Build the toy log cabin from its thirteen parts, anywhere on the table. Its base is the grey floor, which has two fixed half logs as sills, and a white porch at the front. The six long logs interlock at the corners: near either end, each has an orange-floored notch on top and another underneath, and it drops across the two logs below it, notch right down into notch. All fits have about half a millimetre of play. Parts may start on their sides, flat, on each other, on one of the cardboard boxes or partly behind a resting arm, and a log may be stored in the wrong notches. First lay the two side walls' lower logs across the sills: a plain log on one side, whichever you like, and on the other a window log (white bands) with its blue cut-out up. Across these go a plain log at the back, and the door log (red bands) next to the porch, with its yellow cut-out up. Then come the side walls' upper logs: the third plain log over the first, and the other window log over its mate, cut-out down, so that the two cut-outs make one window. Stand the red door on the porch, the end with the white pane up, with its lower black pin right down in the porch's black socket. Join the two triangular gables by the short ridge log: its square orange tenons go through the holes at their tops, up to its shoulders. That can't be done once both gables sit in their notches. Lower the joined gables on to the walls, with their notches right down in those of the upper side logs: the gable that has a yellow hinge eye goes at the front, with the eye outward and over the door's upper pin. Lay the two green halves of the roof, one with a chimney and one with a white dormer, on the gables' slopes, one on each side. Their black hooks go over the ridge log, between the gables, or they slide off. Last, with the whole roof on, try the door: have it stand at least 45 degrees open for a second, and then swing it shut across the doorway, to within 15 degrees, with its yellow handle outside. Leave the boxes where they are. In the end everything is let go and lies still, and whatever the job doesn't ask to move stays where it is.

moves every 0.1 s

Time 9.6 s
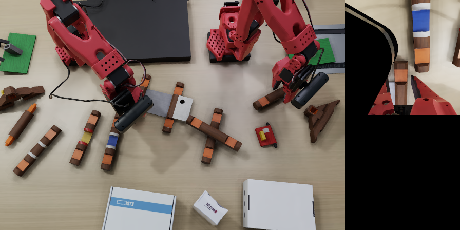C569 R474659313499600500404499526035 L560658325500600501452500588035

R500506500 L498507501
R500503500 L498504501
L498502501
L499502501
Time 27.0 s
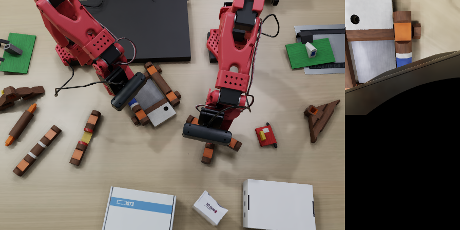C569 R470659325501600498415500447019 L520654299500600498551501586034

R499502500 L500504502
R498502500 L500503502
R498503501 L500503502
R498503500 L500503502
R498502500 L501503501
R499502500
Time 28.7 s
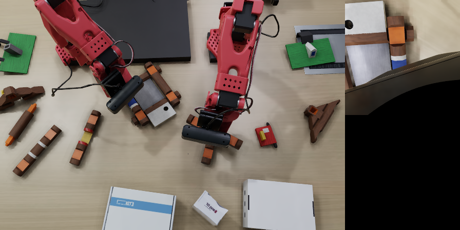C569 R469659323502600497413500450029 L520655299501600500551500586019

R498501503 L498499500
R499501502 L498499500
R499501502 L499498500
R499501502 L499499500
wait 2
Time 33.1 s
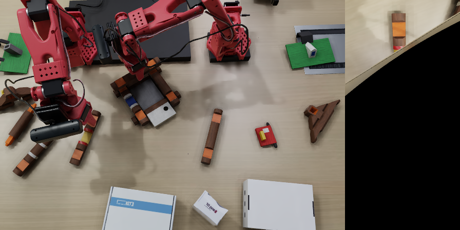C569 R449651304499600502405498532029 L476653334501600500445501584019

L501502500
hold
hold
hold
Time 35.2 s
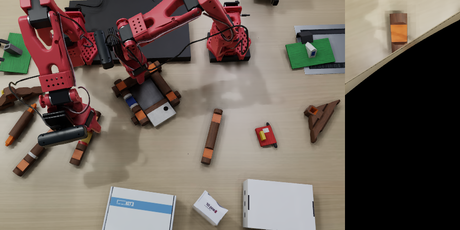C569 R449659303499600501405499532034 L476657334501600500446501584019

hold
hold
hold
R503500500500499500476 L499499502500500501514
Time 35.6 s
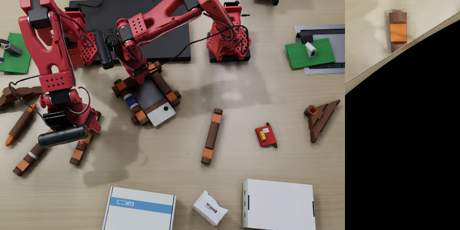C569 R449660304499600501405499532030 L476657334501600500446501584020

R506499499500498500476 L497498504500500501511
R505499499500498500484 L497497504500500501509
R503500500501499500491 L497497504
R503500500500499500491 L497498503
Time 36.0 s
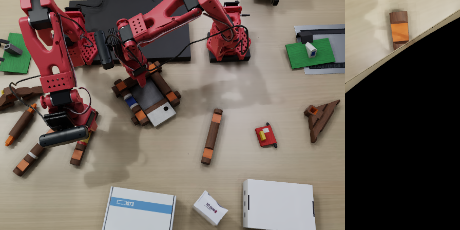C569 R449660303499600501405499532020 L476658334501600500446501584029

R502499500500499500491 L498498502
L498498502
R502500500 L498498502
L499498503
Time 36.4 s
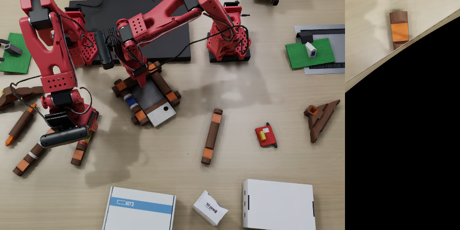C569 R449660303499600501405499532020 L476658334501600500445501584029

L499499502
L499498501
L499499501
hold
hold
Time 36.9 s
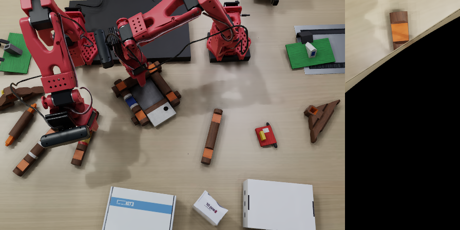C569 R450660303499600501405499531020 L476658334501600500445501584029

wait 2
L499488500
R500499500 L499476500
L503473488499497503500
L510477478499494503500
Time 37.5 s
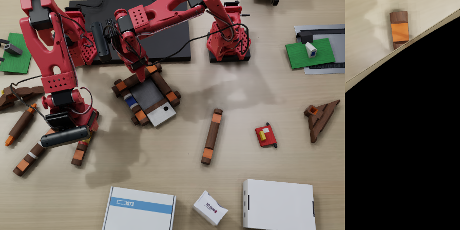C569 R450660303499600501405498531020 L477650333501600500443501582029

L510485481500494500500
L513494481500494500500
L519500475500492500500
L524501470500489500500
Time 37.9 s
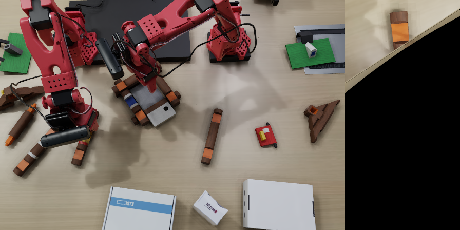C569 R450660303499600502405498531020 L482647324501600500435501576029

L515502483500494500500
R500492499499501500490 L517500485499494501500
R501484499 L524500480500492500500
R502480497497500499490 L529500475500489500500
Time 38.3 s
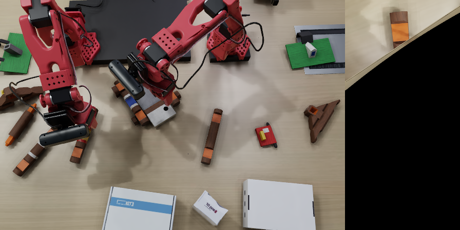C569 R450656304498600503405497532020 L492647315501600500425501566029

R502487496497500499490 L517501486500494500500
R511493498499505500490 L519500489499493501500
R522493500500510500490 L528500485499491500500
R526492499500510500490 L534500482500488500500
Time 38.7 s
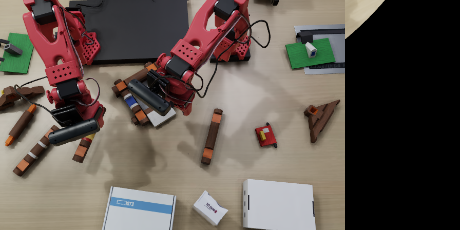C569 R456652303499600501409499541020 L502647309501600500417501555029

R515496499500506500490 L519501490500494500500
R517498501499507500490 L521501493500494500500
R524499504500511501490 L530500491499491500500
R530498505500511500490 L536500490499488500500
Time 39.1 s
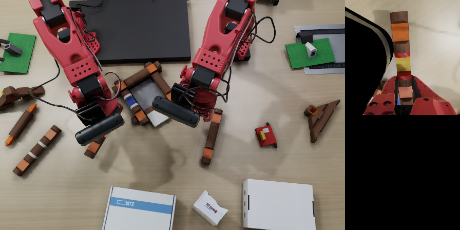C569 R465651304498600501416498554020 L512648306501600501410501544029

R517498502499507500490 L521500495500494500500
R517498504499506500490 L522501498500493500500
R525498508500511500490 L531500498499490500500
R530498511499511500490 L537500498499487500500
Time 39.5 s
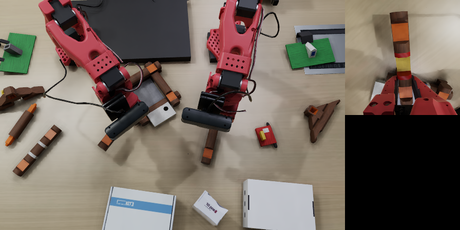C569 R474650307498600501424498565020 L523648304501600501405501531029

R517498505499507500490 L522501499500493500500
R517499509500507500490 L508501500
R525498515499512500490
R529498518499511500490
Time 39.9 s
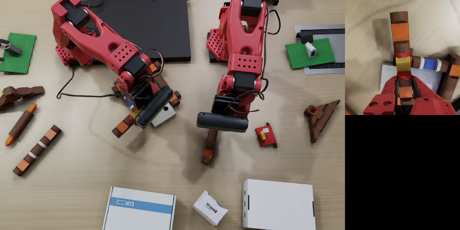C569 R484649312498600500434498575020 L527648304501600501404501526029

R522499514499510500490
R517501513499508499490
R513502511499506500490
R511502509500505500490
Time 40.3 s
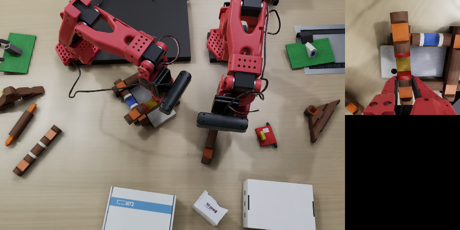C569 R491650318498600500444499583020 L527648304501600501404501527029

R509501507500504500490
R504500503
R501504501
R500506500
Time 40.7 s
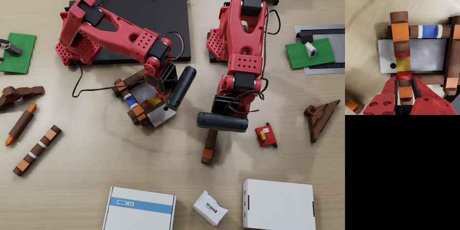C569 R492650319498600500446499584020 L527648304501600501404501528029

R499508500
R500509500
R500509501
R500506501
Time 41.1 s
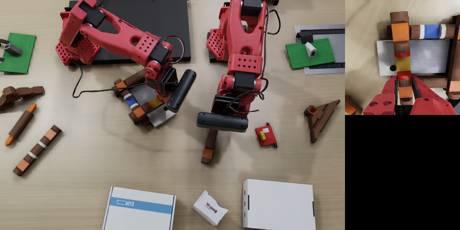C569 R492653319498600500446499584020 L527648304501600501404501528029

R499503501
hold
hold
hold
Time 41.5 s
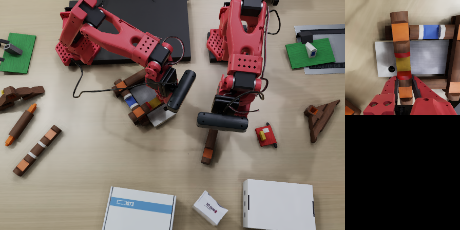C569 R492654319497600500446498584020 L527648304501600501404501528029

hold
R503501498499503499490
R506502497499506498490
R504503498499505499490
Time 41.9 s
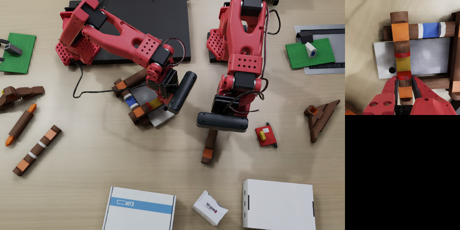C569 R493655319498600500450499587020 L527648304501600501404501528029

R503500499
hold
hold
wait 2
R499503500500500501490
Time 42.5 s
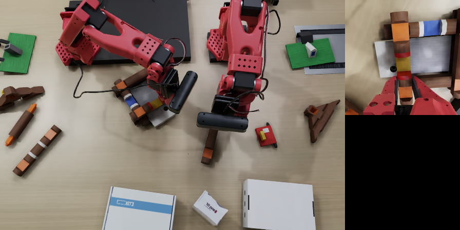C569 R493655319498600500451499587020 L527648304501600501404501528029

R498505500
R497506501501500501490
R497506501
R498506500
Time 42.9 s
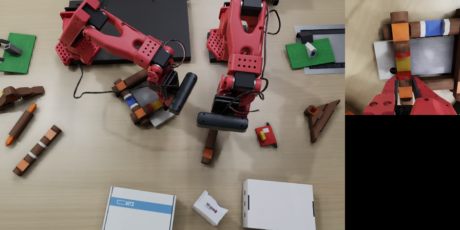C569 R493656319499600499451500587020 L527648304501600501404501528029

R498504500
R498502500
R499502500
R499502500
R498502500
R498502500
R499501500
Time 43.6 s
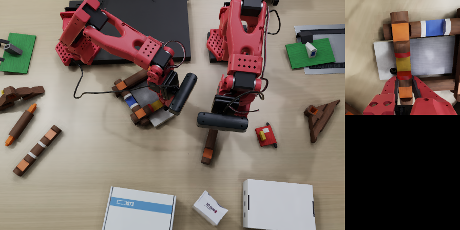C569 R493657319499600499451500587020 L527648304501600501404501528029

R499499501500500500514
R499498502500500500511
R499498502500500500508
R500498500
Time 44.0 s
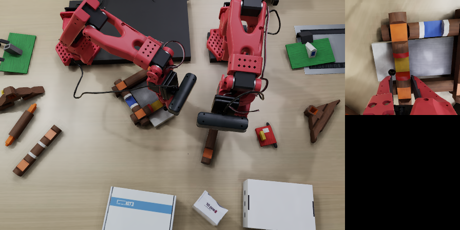C569 R493657319498600500451500587029 L527648304501600501404501528029

R500498500
R500498501
R500498501
L489506492499500500505
L480511486499500500505
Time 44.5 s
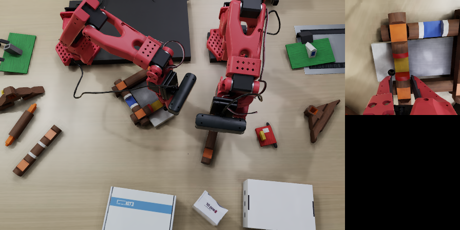C569 R493657319498600500451499587029 L525650303501600502404500528032

L483510489
L488508490
L488512491499498500500
L489512493
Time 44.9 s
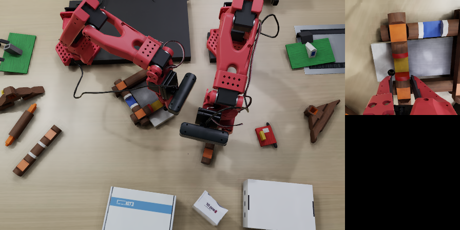C569 R493657319498600500451499587029 L520654300501600501404500527034

L492507495
L496507498
L498508499
L499509501502499500500
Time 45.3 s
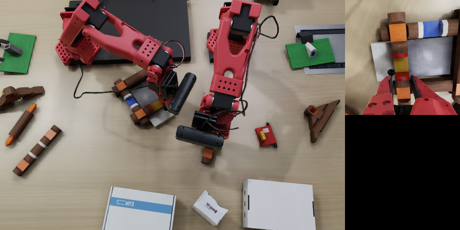C569 R493657319498600500451499587029 L519656298500600499404500527034

L499509502
L499509502
L499509502502499500500
L499508504
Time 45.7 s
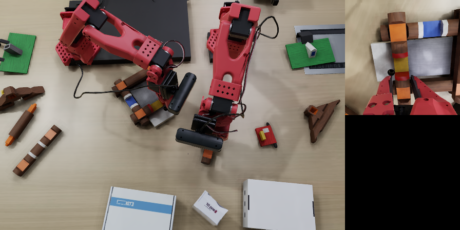C569 R493657319498600500451499587029 L519659298500600500404500527034

L499505503
L499503502
L499502502
L499502502
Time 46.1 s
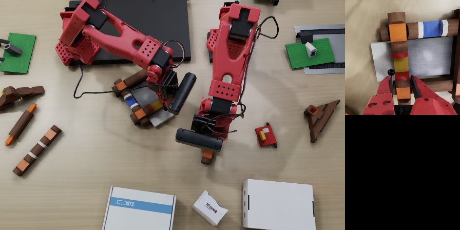C569 R493657319498600500451499587029 L519659298500600500404500527034

L499502502
L499502501
hold
hold
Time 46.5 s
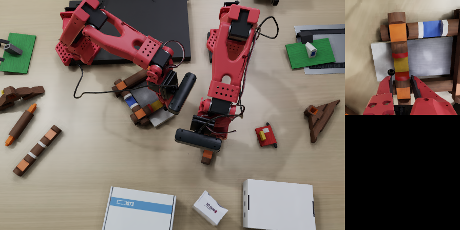C569 R493657319498600500451499587029 L519660299501600501404500526034

hold
hold
L503499499500500500476
L506500498500500500476
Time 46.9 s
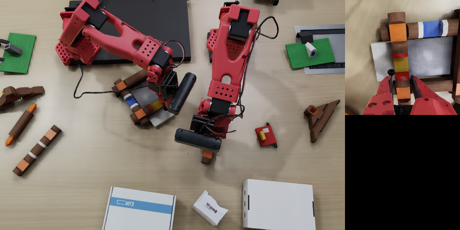C569 R493657319498600500451499587029 L519660299501600501404500526023

L506500498500500500483
L504500499500500500492
L503500499500500500492
L503500499500500500491
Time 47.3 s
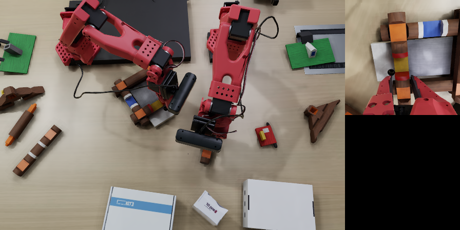C569 R493657319498600500451499587029 L519660299501600501404500526019

L503500499
L503500499
hold
hold
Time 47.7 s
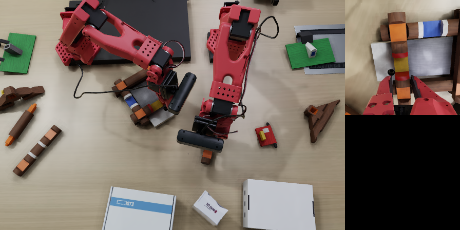C569 R493657319498600500451499587029 L520660298501600501404500527019

hold
R501489500
R501477499499500499500
R496474489
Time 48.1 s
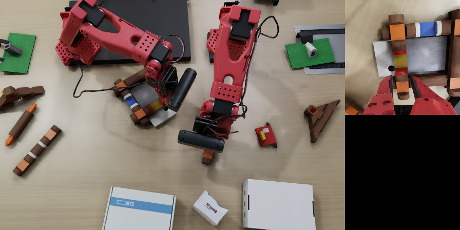C569 R492652320498600500451499587029 L520660298501600501404500526019

R489476480499498499500
R481489474500497500500 L499491500499501500490
R477499472500496500500 L499482498
R476503475500496500500 L498478497498500501490
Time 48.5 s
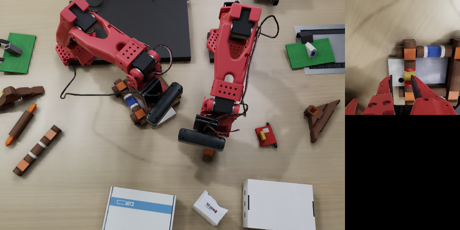C569 R485647310498600500446499584029 L520658299501600504404500527019

R475503477500496500500 L492474498496504501490
R472502478500495500500 L487469502497508501490
R472502479500496500500 L484470504498509501490
R471502481500496500500 L489482501498523501490
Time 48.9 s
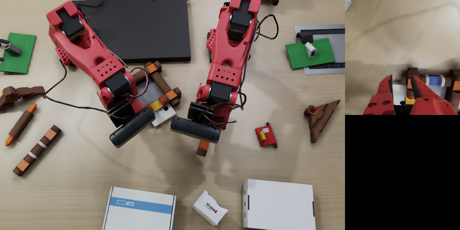C569 R475648301499600500440499580029 L517648300501600502408500539019

R469502483500495500500 L495492499498536501490
R470502484500496500500 L497496500498536501490
R469502487500496500500 L498496500498535501490
R466502489500496500500 L498497500498537500490
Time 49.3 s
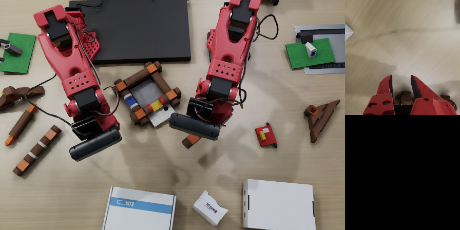C569 R462649295499600500434499575029 L516646300501600500441500581019

R466502490500496500500 L498498501499536500490
R466502493500495500500 L498498500499536500490
R465502495499495500500 L498498500499537500490
R466502496500496500500 L498497500499535500490
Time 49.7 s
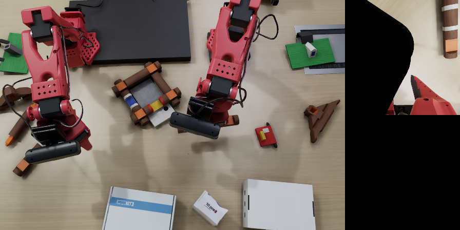C569 R448649292499600499429500570029 L516647300501600501493499600019

R466502500500496500500 L491498504499524500490
R464502502500495500500 L484499508498514500490
R465502503500496500500 L481500511499513500490
R466502505500496500500 L481499511499514500490
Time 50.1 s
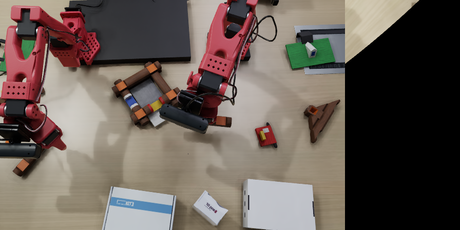C569 R434650293499600499424500565029 L511647304501600501515498599019

R465502508500495500500 L481498512498514501490
R467502509500496500500 L481498511498514501490
R482501506 L480498515499516501490
R495501502 L477498519499519501490
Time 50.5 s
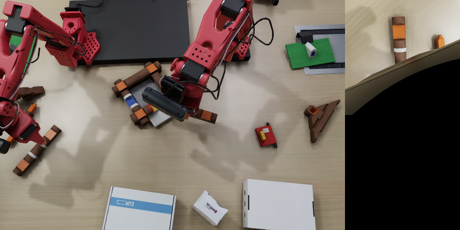C569 R424650295499600499421500562029 L504647309502600501535499593019

L477498522499520501490
L479498522499520501490
L480498524499520501490
L482498525499520501490
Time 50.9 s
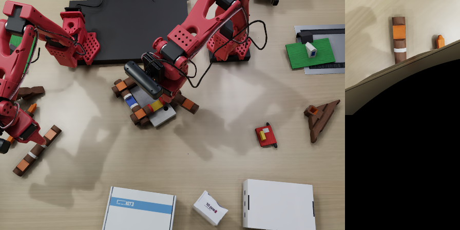C569 R424650295499600499421500561029 L496647319502600501560498580019

L484498525499520502490
L487498524499519502490
L492498516499512501490
L494500513499510501490
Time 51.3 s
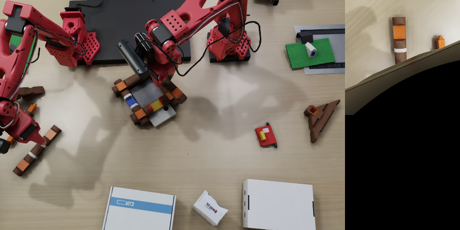C569 R424650295499600499421500561029 L492647327502600500576499565019

L494502514499511502490
L494502514499511501490
L495501511499508501490
L496503507499505501490
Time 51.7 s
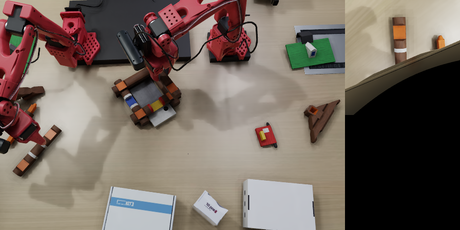C569 R424650295499600499421500561029 L491648331502600500583499556019

L498505503
L499505502
L499506502
L499507502
